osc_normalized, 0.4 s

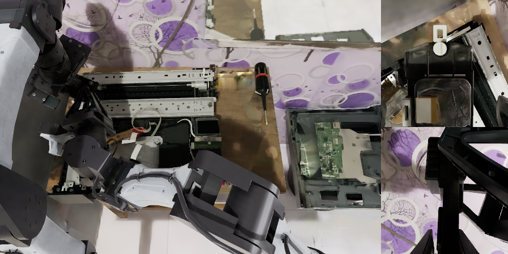R 343 231 221, 97 23 7, -11 18 98, 21. L 373 282 229, 28 21 -94, 89 -43 17, 96. Camera -6 -5 732, 47 2 -88, 1 -100 -2

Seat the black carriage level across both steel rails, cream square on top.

[0.000, 0.000, 0.000, 0.000, 0.000, 0.000, 1.00, -0.004, -0.004, 0.002, -0.010, 0.002, -0.001, -0.10]
